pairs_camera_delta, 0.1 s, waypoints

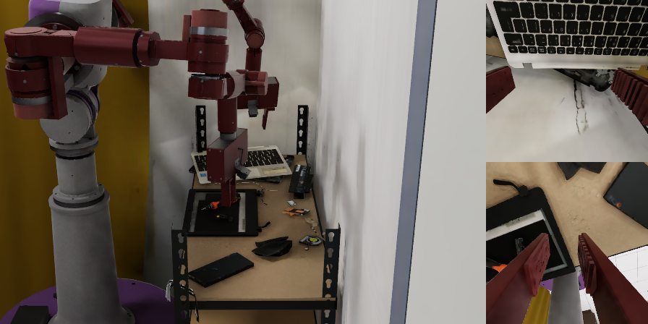R -35 90 1790, 1 93 36, -34 34 -87, 26. L 17 -114 2282, -6 81 58, -98 8 -21, 92. Camera 866, 0 -93 -37

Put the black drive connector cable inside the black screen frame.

R: position x=-2 y=-2 z=-8 rotation rx=+0.6 ry=-0.4 rz=+0.0 grip=+1 | L: position x=+1 y=+0 z=+3 rotation rx=+0.5 ry=+0.4 rz=-0.6 grip=+1
